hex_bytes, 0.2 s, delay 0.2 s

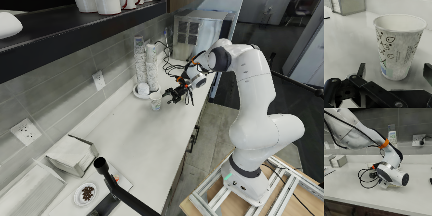R 16 694 851, -86 28 -42, -43 3 90, 83. Camera 758, 0 67 74, 100 0 0

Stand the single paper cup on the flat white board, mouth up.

7FF7FC7F97F97FA80E010
